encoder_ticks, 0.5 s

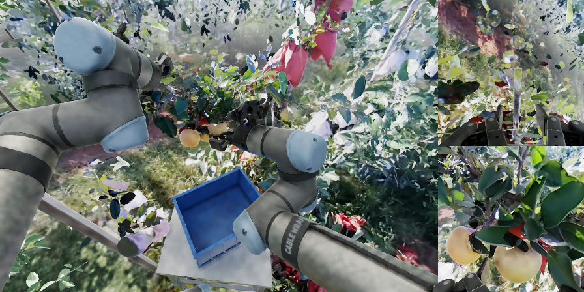R joints -43 -89 -126 9 89 0, 512 90 1347, 64 64 -43, 71 -70 0, 81. L joints -67 -73 -109 -38 74 -40, 571 262 1474, 79 2 -62, 51 -59 63, 50. Camera 66 30 1755, 67 10 -73, 11 -99 -4
1553,1039,617,2147,3056,2050,81,1280,1216,811,1615,2886,1594,50

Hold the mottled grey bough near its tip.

1552,1011,631,2158,3056,2050,82,1276,1199,808,1635,2889,1591,40
